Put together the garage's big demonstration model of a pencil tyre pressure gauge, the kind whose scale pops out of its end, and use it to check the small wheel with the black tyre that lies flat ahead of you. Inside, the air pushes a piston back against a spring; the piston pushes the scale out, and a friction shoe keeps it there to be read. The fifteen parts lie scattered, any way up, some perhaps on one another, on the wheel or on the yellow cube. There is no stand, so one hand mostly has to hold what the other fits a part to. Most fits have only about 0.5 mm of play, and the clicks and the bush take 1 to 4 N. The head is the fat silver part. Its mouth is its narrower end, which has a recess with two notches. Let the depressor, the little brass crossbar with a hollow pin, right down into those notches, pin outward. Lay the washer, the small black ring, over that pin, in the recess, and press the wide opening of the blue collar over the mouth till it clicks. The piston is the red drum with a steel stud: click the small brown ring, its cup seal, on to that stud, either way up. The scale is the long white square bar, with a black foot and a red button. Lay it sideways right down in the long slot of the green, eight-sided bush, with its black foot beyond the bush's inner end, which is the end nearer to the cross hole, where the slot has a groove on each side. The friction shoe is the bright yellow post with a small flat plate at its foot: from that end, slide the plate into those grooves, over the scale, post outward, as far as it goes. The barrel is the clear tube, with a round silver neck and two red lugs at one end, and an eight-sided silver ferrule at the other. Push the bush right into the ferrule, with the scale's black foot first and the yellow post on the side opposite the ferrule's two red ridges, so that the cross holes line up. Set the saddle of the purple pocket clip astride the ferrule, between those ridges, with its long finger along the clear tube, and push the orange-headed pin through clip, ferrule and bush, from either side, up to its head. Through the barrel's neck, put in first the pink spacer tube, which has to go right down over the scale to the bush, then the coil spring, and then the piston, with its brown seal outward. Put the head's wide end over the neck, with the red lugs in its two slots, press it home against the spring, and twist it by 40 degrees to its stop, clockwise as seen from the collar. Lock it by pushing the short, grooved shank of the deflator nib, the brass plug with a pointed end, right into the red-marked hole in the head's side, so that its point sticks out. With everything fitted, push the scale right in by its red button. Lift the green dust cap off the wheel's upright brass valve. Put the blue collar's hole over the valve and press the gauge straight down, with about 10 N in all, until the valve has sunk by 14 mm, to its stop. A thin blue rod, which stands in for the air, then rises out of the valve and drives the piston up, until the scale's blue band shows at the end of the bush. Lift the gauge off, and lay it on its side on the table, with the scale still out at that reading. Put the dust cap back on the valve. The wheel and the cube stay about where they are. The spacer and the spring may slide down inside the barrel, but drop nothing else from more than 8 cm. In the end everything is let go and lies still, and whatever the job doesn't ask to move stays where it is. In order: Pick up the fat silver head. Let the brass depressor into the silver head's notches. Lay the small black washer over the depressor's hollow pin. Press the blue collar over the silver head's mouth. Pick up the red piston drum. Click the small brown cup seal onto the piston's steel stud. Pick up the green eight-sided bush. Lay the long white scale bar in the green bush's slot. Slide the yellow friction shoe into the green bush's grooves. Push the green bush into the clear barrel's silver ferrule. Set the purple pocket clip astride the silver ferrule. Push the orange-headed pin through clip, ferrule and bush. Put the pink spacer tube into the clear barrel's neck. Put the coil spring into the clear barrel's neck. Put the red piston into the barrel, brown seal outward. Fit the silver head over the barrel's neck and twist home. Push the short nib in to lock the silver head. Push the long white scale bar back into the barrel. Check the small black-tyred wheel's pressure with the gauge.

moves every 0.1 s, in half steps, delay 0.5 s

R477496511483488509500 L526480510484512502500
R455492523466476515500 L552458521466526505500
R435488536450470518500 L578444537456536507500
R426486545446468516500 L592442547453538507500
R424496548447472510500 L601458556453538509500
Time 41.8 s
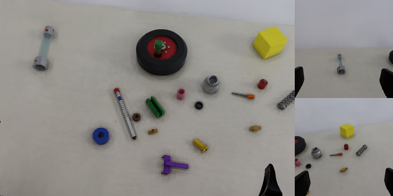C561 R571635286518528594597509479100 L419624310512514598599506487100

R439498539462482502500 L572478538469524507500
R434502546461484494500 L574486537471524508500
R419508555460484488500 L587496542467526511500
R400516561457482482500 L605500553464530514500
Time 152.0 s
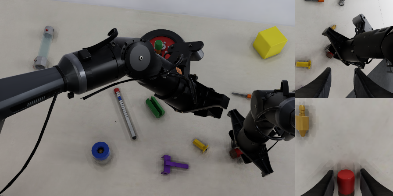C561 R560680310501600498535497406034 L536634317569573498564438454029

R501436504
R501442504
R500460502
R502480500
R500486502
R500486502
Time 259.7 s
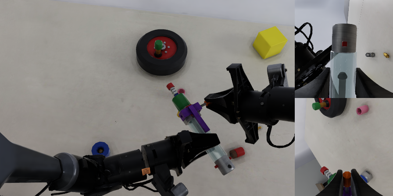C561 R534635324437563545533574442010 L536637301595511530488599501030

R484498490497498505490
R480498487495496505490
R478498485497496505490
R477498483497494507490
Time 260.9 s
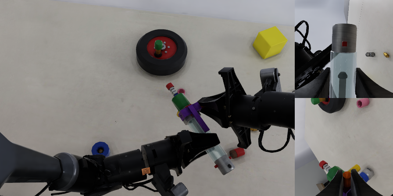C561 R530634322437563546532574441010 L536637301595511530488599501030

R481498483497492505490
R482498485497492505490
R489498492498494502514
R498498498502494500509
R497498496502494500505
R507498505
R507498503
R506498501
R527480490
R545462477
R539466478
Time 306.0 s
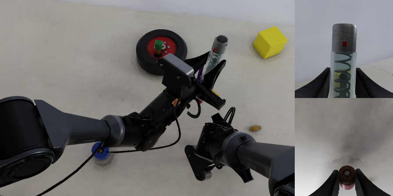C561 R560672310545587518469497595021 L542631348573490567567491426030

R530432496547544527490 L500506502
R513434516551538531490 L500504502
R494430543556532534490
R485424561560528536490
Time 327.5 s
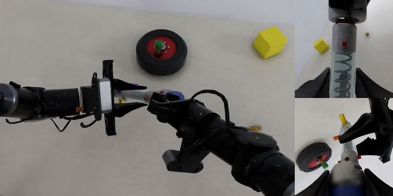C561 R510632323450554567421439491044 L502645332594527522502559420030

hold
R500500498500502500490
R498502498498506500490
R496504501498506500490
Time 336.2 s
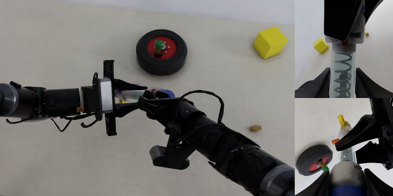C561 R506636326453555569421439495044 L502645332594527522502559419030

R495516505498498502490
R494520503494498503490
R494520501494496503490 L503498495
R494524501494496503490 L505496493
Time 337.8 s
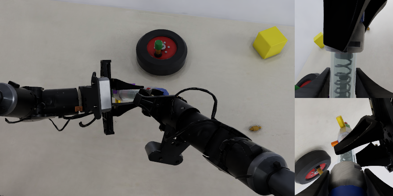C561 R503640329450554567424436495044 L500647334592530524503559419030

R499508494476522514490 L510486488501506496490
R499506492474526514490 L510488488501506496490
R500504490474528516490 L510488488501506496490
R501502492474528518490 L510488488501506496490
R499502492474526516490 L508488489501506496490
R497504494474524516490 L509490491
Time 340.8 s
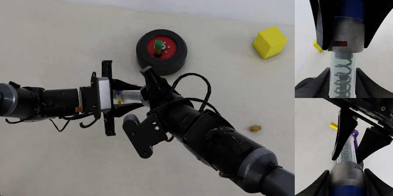C561 R504638327466570562456429555046 L501646332594527522503557418030

R512492488 L488512516499494504490
R515486480 L492508511
R521472465 L495506507
R525460454 L498504502
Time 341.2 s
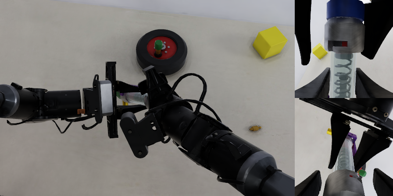C561 R503637326466570563463428559069 L503644330595524519501560420030

R519474463
R511490478
R504506489
R501510494
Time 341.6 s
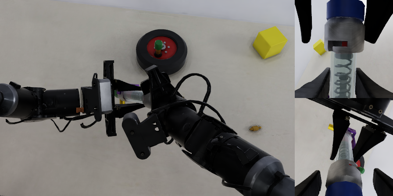C561 R505634325467569564463428558069 L502645331594526521502559420030

R501508496
R501506496
R502506498
R502504498
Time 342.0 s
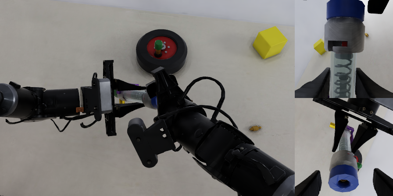C561 R507629320467569564462428558069 L502645332594526522502559420030

hold
hold
hold
hold
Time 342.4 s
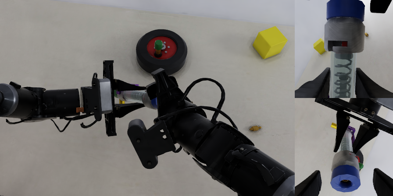C561 R507630320467570563462429559069 L502645332594526522502559419030

R522516515495506493500 L481500537490478503490
R543534530492512485500 L461500575483456509490
R561546539487516480494 L442494598473438508490
R567552545484518476494 L431484603468432503490
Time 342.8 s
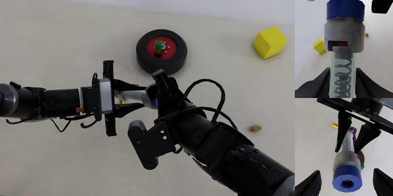C561 R507630319467570563462429559069 L502645332594526522502559419030

R571550542482518476491 L427476592467434495490
R572550538481518479493 L425470580468436489490
R574550533481518479492 L425466568467438485490
R575550531481518481495 L428464559467438481490
R577550527479518481493 L428466547466440475490
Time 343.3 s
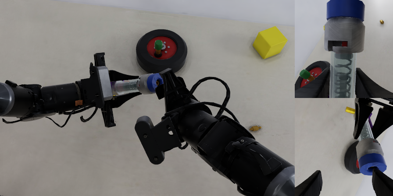C561 R514635322476575561461435565065 L496647342586533539518552416030

R578550523477518481495 L429466539466440473490
R579550516477516481493 L433468526465444469490
R581550514475516483495 L436470520465446467490
R582550508475518483493 L443472509464448465490
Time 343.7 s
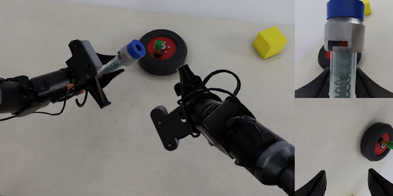C561 R526643327491583555460447575054 L484644355569540560550534420030

R584550506474518486495 L448474504464448463490
R583550500474518486491 L455476495464450461490
R584550495472516488493 L462480488464452459490
R581550490472516488495 L471482480463456457490
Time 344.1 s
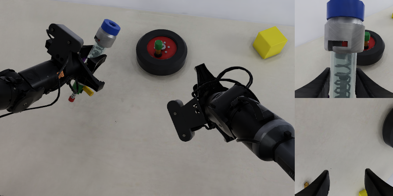C561 R540652330506590543463462585044 L471642361550547573580508440030

R583548486470516490500 L476484475463458455490
R578546482470516490500 L485484470463460453490
R576544479471516492500 L491484465461460453490
R551530486479510495500 L500484462461462453490
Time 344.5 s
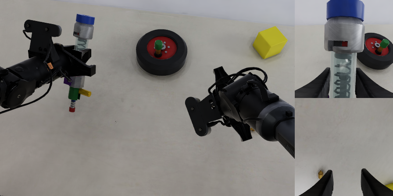C561 R553659330516594528470477593034 L463640360538554575593480468030

R527518494490506498500 L508484456458464452490
R510508499 L519482453458468450490
R506506501 L529482447458470450490
R506506501 L536478444458474448490
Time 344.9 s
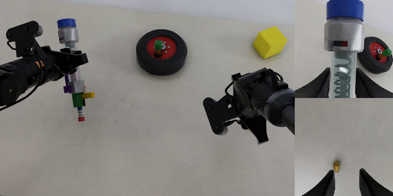C561 R564665327522596514476491597032 L459640356534561572590457494030

R506506501 L542474443456476448490
R504504501 L550466442456478446490
R502502502 L554460439454480446490
L558452439453482444490
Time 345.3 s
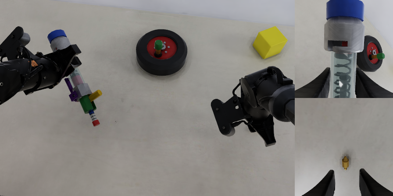C561 R568667326524597508479497598032 L460640349536568564574437526030

L562446438453484444490
L564436442455486442490
L564428444455488440490
L567416446454492438490
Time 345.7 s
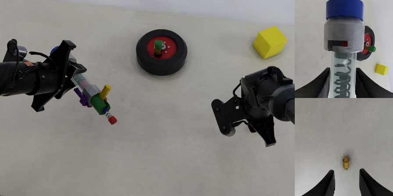C561 R568668326524597507480498598032 L466636340547571553544429555030

L569406445454494438490
L548428458469498456490
L530454469482504474490
L517476475492508489490
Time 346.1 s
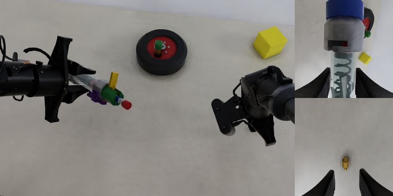C561 R568668326524597507480498598032 L475629333562565543515436575030

L513482478497508494490
L511484480497508494490
L511484480497508494490
L510486482497508496490
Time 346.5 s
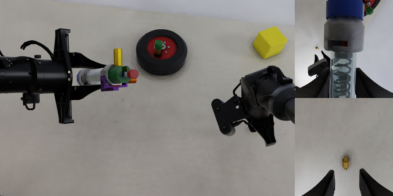C561 R568668326524597507480498598032 L481620329574556537496448585030

L508490487500506498490
L503494493
hold
hold
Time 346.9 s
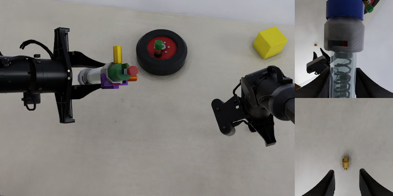C561 R568668326524597507480498598032 L482619328575555536496449586030

hold
hold
R502506502
R504512501
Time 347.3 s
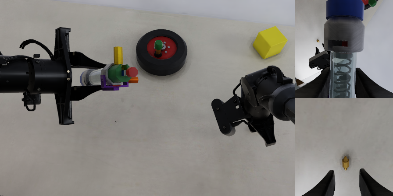C561 R568668326524597507480498598032 L483617327577554534497449586030

R506516501
R507518503
R507518503
R507520503
R506522501
R508522501502500500500
R508522501
R508520501
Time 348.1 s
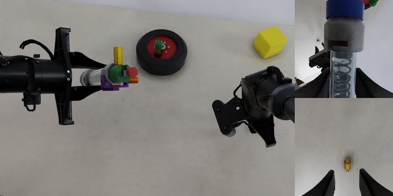C561 R569670326524597506481499598032 L483617327577554534497449586030

R508522501
R508522501
R506518501
R506518501
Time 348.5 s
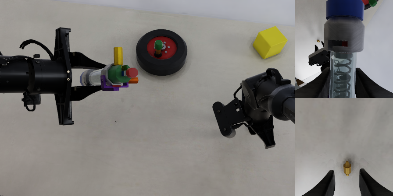C561 R570673326523597505481499598032 L483617327577554534497449586030

R504518501502500500500
R504518501
R504518501
R504518501
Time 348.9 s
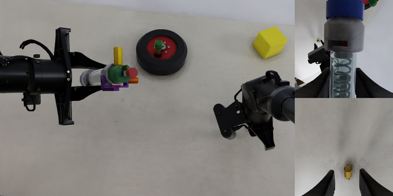C561 R571676326523597505482499598032 L483617327577554534497449586030

R504518499
R504518499
R502516500
R500500500500500500500
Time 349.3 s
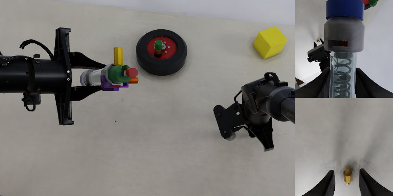C561 R571678326523597505482499598032 L483617327577554534497449586030

hold
hold
hold
R498498502502498500468
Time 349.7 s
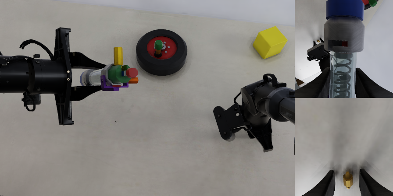C561 R572680326524597505483499598032 L483617327577554534497449586030

R499496504504496499468
R499496504504496499483
R498496502504498499489
R498496502502498500489
R498496502502496500489
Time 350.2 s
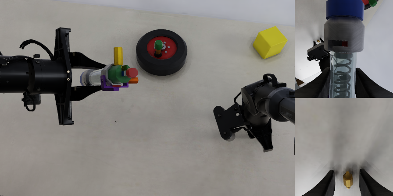C561 R572680326524597505483499599017 L483617327577554534497449586030

hold
hold
hold
hold
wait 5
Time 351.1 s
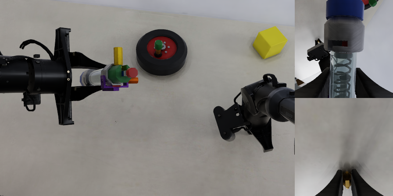C561 R572680326524597506482499598011 L483617327577554534497449586030

hold
R490474501502498502490 L512492496497504507490
R480446503507496503490 L523486492494510513490
R440456507516488510490 L521488493494508511490
R404480508521482517490 L515500494495506507490
R376500510527466520490 L508512497494502503490
R363502518533454519490 L504512501
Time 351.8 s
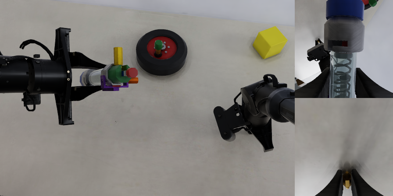C561 R572679327524597507481497598011 L483617327577554534497449586030

R362494521537446517490 L504510501
R362488521536444513490 L504510501
R365482516536442513490 L504508501
R366476512534440513490 L502504502
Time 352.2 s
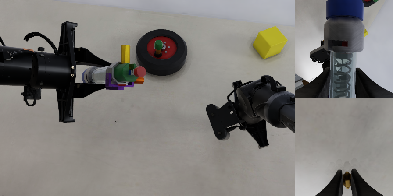C561 R560673328516597520470486594011 L485614325576558530503451587030

R367472504535442515490
R366466498535440515490
R365460490535440515490
R366454486537440517490
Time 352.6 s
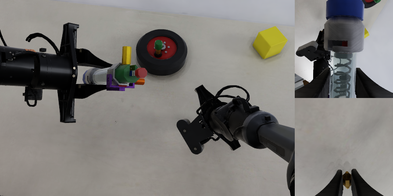C561 R537673331499591541443466575011 L486615325575559529504452587030

R369446479537442521490
R373438473538442523490
R378424466538444525490
R383414461538446527490
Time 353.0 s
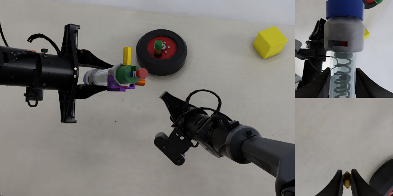C561 R516668331476582552426449545011 L486616326575559529504452588030

R396398457541450530490
R408388455541454532490
R434382461539462531490
R453382471537470529490
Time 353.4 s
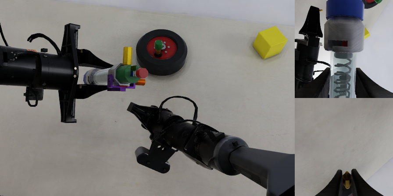C561 R498661328453569555423437512011 L486615326575559529504452587030

R474408490525482520490
R485436508514490514490
R494464517505496509490
R499476518501500508490
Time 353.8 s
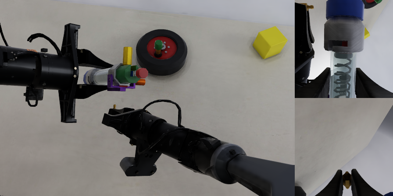C561 R482646321429547551435428476011 L486615326575559529504452587030

R500482512499502506490
R500486512499502506490
R500486512499504506490
R500486512499504506490
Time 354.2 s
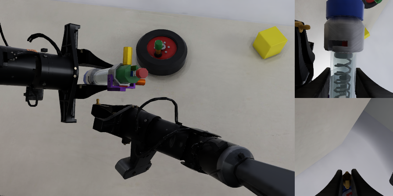C561 R476633318419534547446427459011 L486615326575559529504452587030

R500488510
R499492508
R501496506
hold
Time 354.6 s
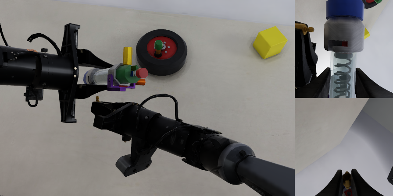C561 R476632319418533547446427458011 L486615326575559529504452587030

hold
hold
hold
hold
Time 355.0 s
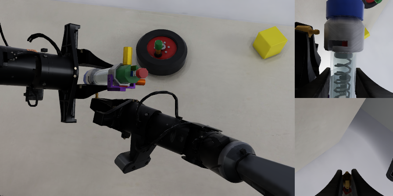C561 R476631320418531548448426459011 L486615326575559529504452587030

R496502501500502498490
R494500503497504496490
R494502501
R496504501
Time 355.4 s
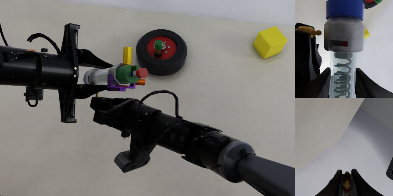C561 R476631320418531548448425459011 L486615326575559529504452587030

R498504498
R497504496
R499504496
R497504496
R499502496
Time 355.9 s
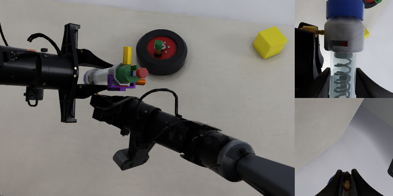C561 R476630321419531549447425461011 L486615326575559529504452587030

hold
hold
hold
hold
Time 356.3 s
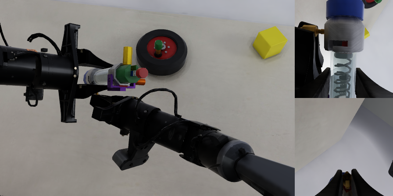C561 R476631321419532550446425461011 L486615326575559529504452587030

hold
hold
hold
R500502500
